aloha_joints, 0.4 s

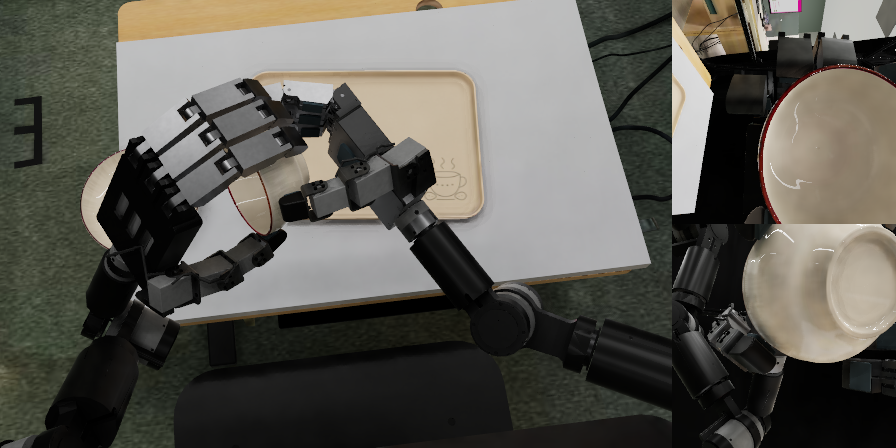R joints 112 -76 -142 -65 79 -35 36, 346 59 391, -49 86 14, -71 -49 51, 69, tips -106 -40 145, -141 -149 126, -113 -166 130, -72 -165 130. L joints -90 -95 -118 45 -130 -119 -36, 337 61 366, 34 -81 -47, 70 -12 70, 100, tips -109 47 142, -149 161 134, -124 182 134, -97 200 126. Camera -4 31 1157, 36 -4 -93, -12 -99 0
[-1.565, -1.667, -2.059, 0.786, -2.264, -2.080, -0.627, 0.87, -0.109, 0.047, 0.142, -0.149, 0.161, 0.134, -0.124, 0.182, 0.134, -0.097, 0.200, 0.126, 1.952, -1.331, -2.481, -1.128, 1.381, -0.606, 0.634, 0.60, -0.106, -0.040, 0.145, -0.141, -0.149, 0.126, -0.113, -0.166, 0.130, -0.072, -0.165, 0.130]

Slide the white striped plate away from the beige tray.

[-1.452, -1.661, -2.140, 1.006, -2.324, -2.045, -0.808, 0.99, -0.109, 0.043, 0.144, -0.158, 0.171, 0.131, -0.133, 0.193, 0.130, -0.107, 0.212, 0.122, 1.952, -1.284, -2.474, -1.148, 1.382, -0.578, 0.618, 0.58, -0.106, -0.040, 0.145, -0.141, -0.149, 0.127, -0.113, -0.166, 0.130, -0.072, -0.165, 0.130]
